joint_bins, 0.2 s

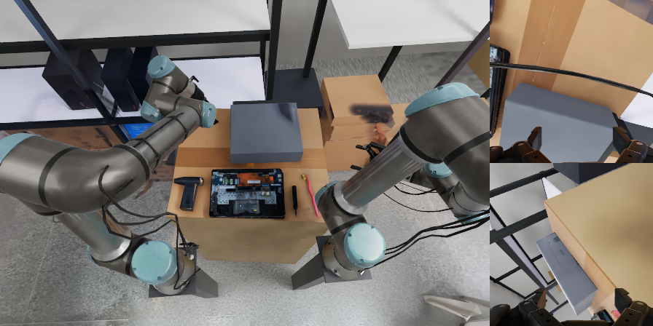R joints 15 -72 131 -83 -43 -223, 372 -419 76, 55 79 -27, -54 9 -84, 87. L joints 68 -81 110 -135 -110 49, 549 133 186, 12 -41 -90, 96 28 0, 88. Camera -143 40 1021, 48 -2 -88, -7 -100 -2

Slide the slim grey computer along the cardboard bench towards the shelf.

125 134 130 130 131 108 255 128 134 126 127 126 135 255
